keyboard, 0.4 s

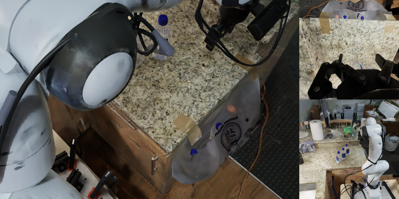R 199 657 581, -10 99 9, -68 0 -74, 88. Camera 854, 0 86 50, 100 0 0

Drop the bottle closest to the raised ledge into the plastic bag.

> a40 r9 w24 k1 l2
